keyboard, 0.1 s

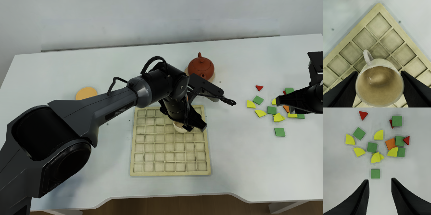R 310 508 304, 1 96 28, 100 0 -2, 31. L 20 591 327, 13 99 11, 74 -2 -67, 56. Camera 630, -6 84 53, 100 7 0

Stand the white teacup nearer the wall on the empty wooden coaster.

L> a5 r10 w2 q1 x13
